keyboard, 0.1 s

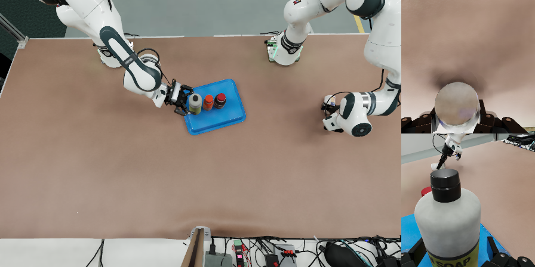R -37 895 466, 85 51 -12, -23 17 -96, 84. L 696 1017 521, 18 71 68, -97 0 24, 52. Camera 1038, -2 94 33, 100 2 0

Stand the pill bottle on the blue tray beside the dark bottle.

R> a2 r2 w1 x1 L> a2 r3 w1 x41
